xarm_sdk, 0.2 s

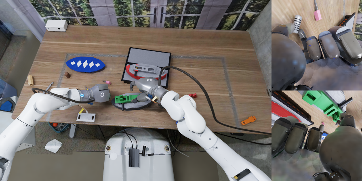R 431 10 135, -7 34 -94, -100 -7 5, 48, tips -72 -135 228, -71 -195 229, -31 -144 132, -12 -150 119, 3 -158 114. L 478 194 31, 54 25 -81, 43 -90 1, 11, tips -62 154 218, -62 174 219, -29 146 128, -12 151 120, 5 160 111. Camera 121 -9 855, 42 1 -91, 0 -100 -2
right.set_servo_cartesian([430.9, 10.5, 135.1, 177.0, 20.3, -86.8])
right.set_gripper_position(428)
right.move_thumb(-72.0, -135.2, 228.4)
right.move_index(-71.0, -195.0, 229.2)
right.move_middle(-31.1, -144.4, 131.7)
right.move_ring(-12.2, -150.1, 119.5)
right.move_little(2.7, -158.0, 114.4)
left.set_servo_cartesian([478.2, 193.9, 30.7, 179.2, -36.2, 26.1])
left.set_gripper_position(97)
left.move_thumb(-61.7, 154.0, 217.7)
left.move_index(-61.6, 173.6, 218.8)
left.move_middle(-29.2, 145.9, 128.5)
left.move_ring(-11.6, 151.3, 120.4)
left.move_little(4.6, 160.3, 111.3)

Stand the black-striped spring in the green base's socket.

right.set_servo_cartesian([439.7, -27.1, 180.7, 175.7, 17.9, -86.3])
right.set_gripper_position(411)
right.move_thumb(-71.9, -135.4, 228.4)
right.move_index(-70.9, -194.8, 229.2)
right.move_ring(-12.2, -150.1, 119.6)
left.set_servo_cartesian([472.5, 170.7, 69.7, 174.1, -29.9, 33.3])
left.set_gripper_position(0)
left.move_ring(-11.5, 151.3, 120.5)
